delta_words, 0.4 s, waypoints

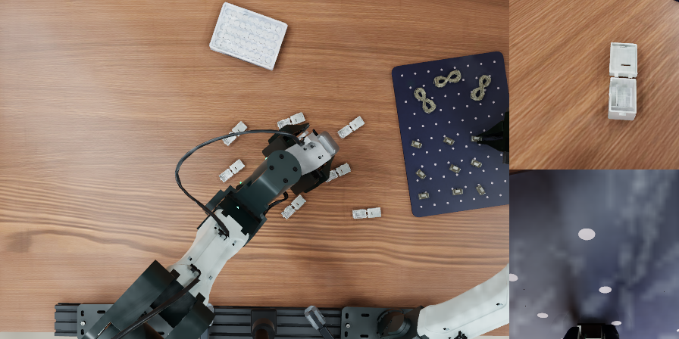R 435 875 58, -43 90 2, -8 -1 -100, 10. L 107 843 48, 65 57 50, 62 -1 -79, 62. Camera 894, -1 100 0, 100 1 0

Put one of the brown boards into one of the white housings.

R left 6 up 29 away 3 tipaway 1 ccw 1 tipright 1 close 5 L right 0 tipaway 0 close 1
